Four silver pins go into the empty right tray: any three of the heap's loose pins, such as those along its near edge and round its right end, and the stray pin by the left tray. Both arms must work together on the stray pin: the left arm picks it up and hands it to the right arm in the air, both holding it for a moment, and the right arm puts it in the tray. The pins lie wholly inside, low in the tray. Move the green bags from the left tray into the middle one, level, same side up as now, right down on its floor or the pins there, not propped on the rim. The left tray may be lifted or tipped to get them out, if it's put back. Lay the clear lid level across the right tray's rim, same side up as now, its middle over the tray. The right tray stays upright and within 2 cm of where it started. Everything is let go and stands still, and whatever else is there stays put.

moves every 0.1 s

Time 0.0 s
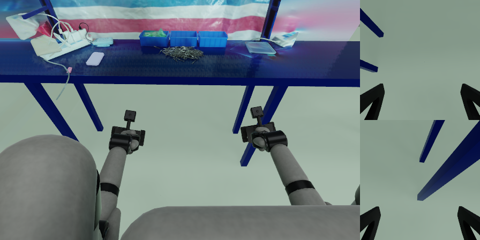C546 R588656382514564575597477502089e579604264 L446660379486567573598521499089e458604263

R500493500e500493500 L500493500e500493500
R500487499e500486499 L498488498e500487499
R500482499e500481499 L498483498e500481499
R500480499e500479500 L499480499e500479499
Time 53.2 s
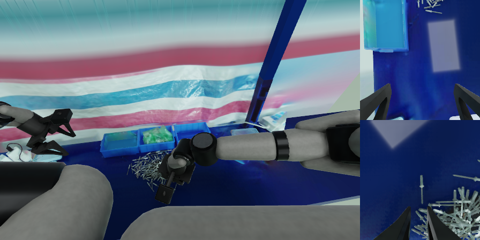C545 R502647320501600500407500536018e584563300 L414619337546588506513500401073e413529260

R497505498
R497503499
R497502499
R498502499
R498502498
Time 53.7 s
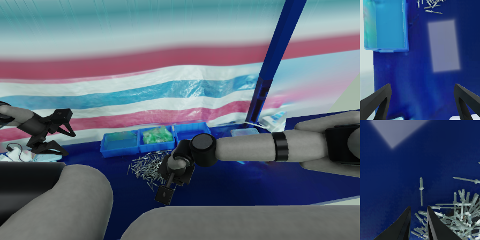C545 R501648320500600500406500535018e584563300 L414619337546588506513500401073e413529260

R498502499
R499501499
hold
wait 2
R499506498
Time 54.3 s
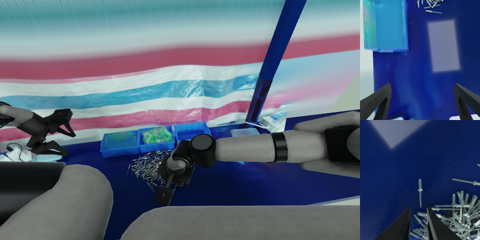C545 R501648319500600501406500535018e584564300 L414619337546588506513500401073e413529260

R497509497
R498508497
R499506499
R499506501
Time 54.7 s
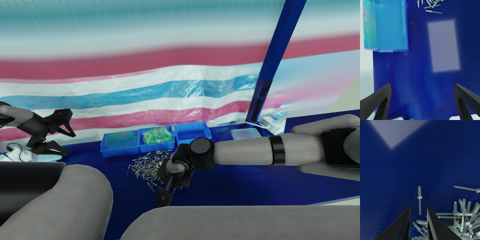C545 R501651319500600501406500535018e583565299 L414619337546588506513500401073e413529260

R500507500
R499506499
R499505500
R499504500
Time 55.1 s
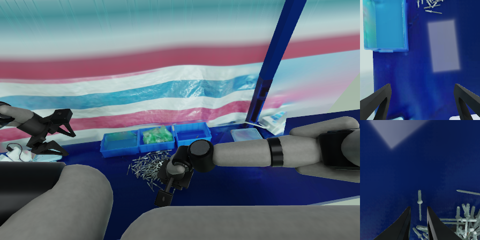C545 R501653319500600501406500535018e582566299 L414619337546588506513500401073e413529260

R499504500
R499504500
R500504500
R500504500
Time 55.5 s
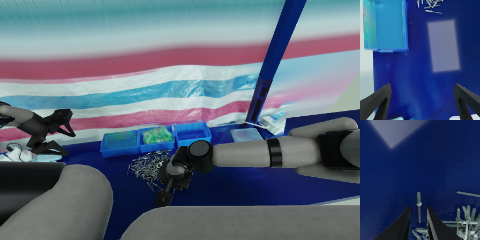C545 R500653319500600501406500534019e582567299 L414619337546588506513500401073e413529260

R500504500
R500504500
R501504500
R501504500
R501504500
R501504500
R501504500
R501504500
R501504500
R501504500
R500504500
R501504500
R501504500
R501503500500501500495
R501503500500501500495
R500503500500501500491
R500502500500500500493
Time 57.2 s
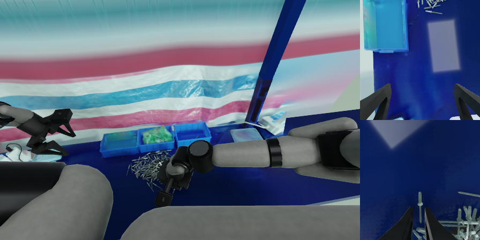C545 R500653318501600500406500534011e582567299 L414619337546588506513500401073e413529260

R500503500500500500494
R500503500500501500495
R500501500500501501495
hold
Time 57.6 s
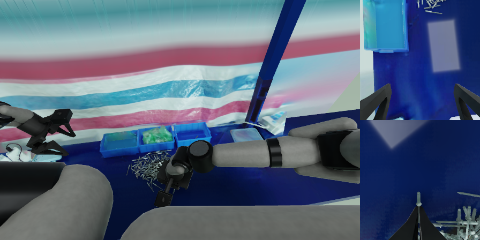C545 R500653318500600501406500534001e582566299 L414619337546588506513500401073e413529260

hold
hold
R501501500500500500506
R501481500
R501461500
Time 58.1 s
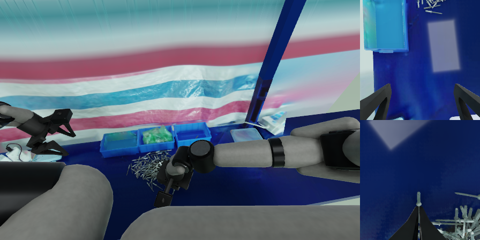C545 R500649317499600500406499533001e584565299 L414619337546588506513500401073e413529260

R504454515500502499500
R510459529501504499500
R516477538501506498500
R515491534500505499500
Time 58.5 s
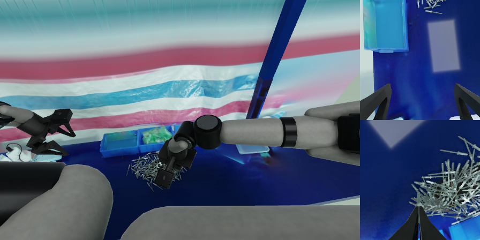C545 R502636327499600501408499538001e587558301 L414619337546588506513500401073e413529260

R515499534499505499500
R510499523500503499500
R509498524500503500500
R509497530500504500500
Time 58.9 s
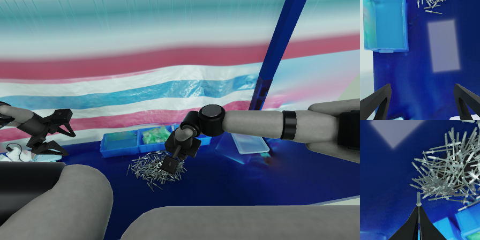C545 R507636338500600500410500543001e587557302 L414619337546588506513500401073e413529260

R513496540500506500500
R506497523
R503496522500503500500
R505496529500504501500
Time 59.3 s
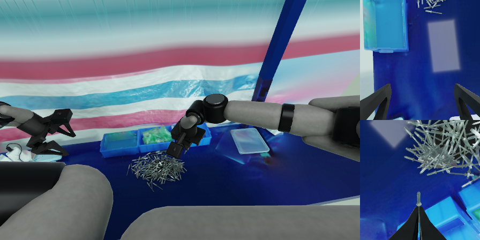C545 R511636349500600500412501548001e585556303 L414619337546588506513500401073e413529260

R510495538501505500500
R506497523e492494506
R503496522500502501500
R503493530500503502500
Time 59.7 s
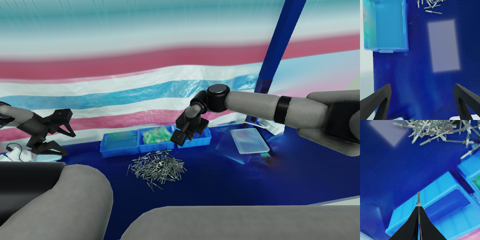C545 R515635360501600500415501553001e582555305 L414619337546588506513500401073e413529260

R510495538500506501500
R506496524500503500500
R501507518501502500500
R500515520
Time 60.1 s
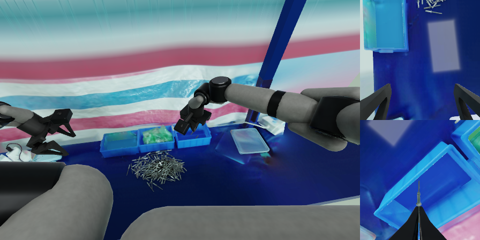C545 R518637371501600500418500557001e577555307 L414619337546588506513500401073e413529260

R504519521500503500500
R500512509
R494510502
R492511501
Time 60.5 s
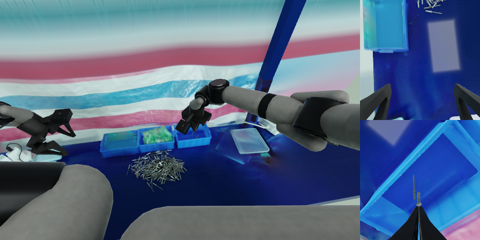C545 R519642375501600500419501559001e571558308 L414619337546588506513500401073e413529260

R497514500
R499513499
R497508501
R496506502
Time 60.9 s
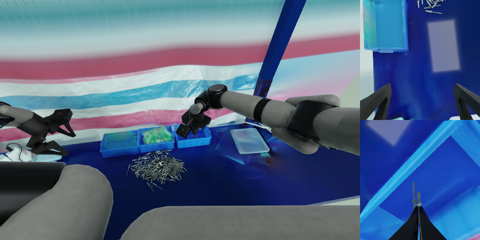C545 R520647375501600500419501559001e568560308 L414619337546588506513500401073e413529260

R496506501
R497506500
R498507501
R498505502
